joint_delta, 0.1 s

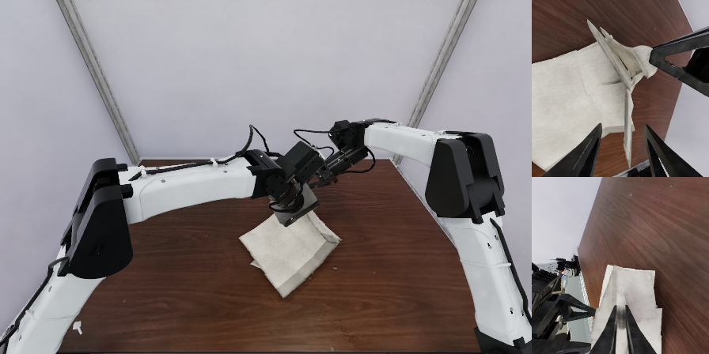R joints 19 136 121 -63 -53 -14, 424 -111 128, -16 78 -60, 55 -43 -71, 10. L joints -58 134 121 -43 -5 -78, 322 -92 126, 37 -42 -83, 25 -81 53, 55. Camera -79 6 575, 77 0 -63, 0 -100 0

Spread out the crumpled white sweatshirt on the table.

R500500500500500500490 L500510504514508501487
